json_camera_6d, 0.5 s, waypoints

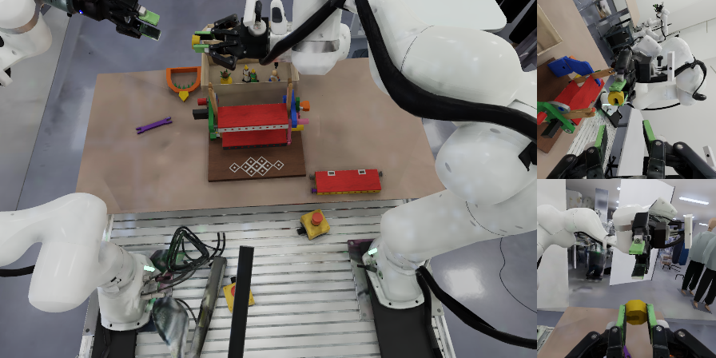R -162 -326 762, -100 -4 8, 5 -98 21, 30. L -259 -346 728, 92 33 21, 27 -15 -95, 48. Camera 939, -1 -43 -90
{"right": {"position": [-0.162, -0.326, 0.762], "rotation": [-0.070, -0.209, -0.975, 0.052, -0.977, 0.206], "gripper": 0.030}, "left": {"position": [-0.259, -0.346, 0.728], "rotation": [0.285, -0.932, 0.223, 0.267, -0.146, -0.953], "gripper": 0.048}}

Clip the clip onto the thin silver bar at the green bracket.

{"right": {"position": [-0.178, -0.327, 0.747], "rotation": [-0.010, -0.180, -0.984, 0.040, -0.983, 0.179], "gripper": 0.000}, "left": {"position": [-0.259, -0.346, 0.728], "rotation": [0.285, -0.932, 0.223, 0.268, -0.146, -0.952], "gripper": 0.047}}
